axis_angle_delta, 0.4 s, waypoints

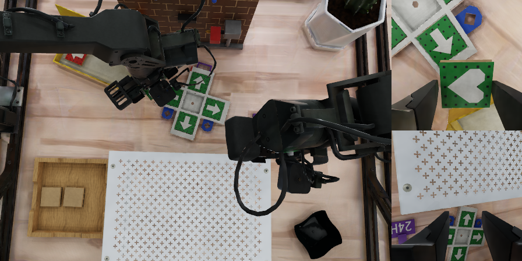R -78 -110 216, -20 44 -88, 1 89 45, 28. L 82 94 77, -1 0 -100, -64 77 1, 46. Camera -116 -12 742, 14 0 -99, 3 -100 0

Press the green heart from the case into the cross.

right position: -0.1 -0.1 0.1; rotation: -0.16 0.26 0.95 0.2; gripper: 2.8
left position: -2.2 -8.3 -2.0; rotation: -0.01 0.01 1.00 30.4; gripper: 3.9
